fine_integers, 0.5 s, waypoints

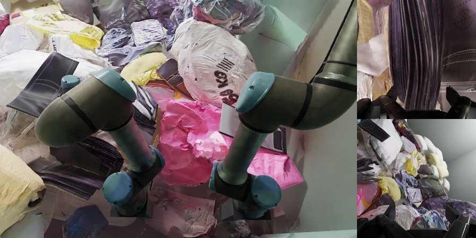R 646 -160 862, 54 59 -60, 75 0 66, 88. L 302 573 182, -36 21 -91, -82 40 41, 87. Camera -159 32 1140, 50 2 -87, 2 -100 -1
64646,-15978,86210,16989,21648,13631,8760,30160,57343,18250,15304,-24536,-5484,8728

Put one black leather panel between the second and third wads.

64812,-14570,83499,17611,22139,13113,8760,30148,57410,18170,15380,-24527,-5471,8730
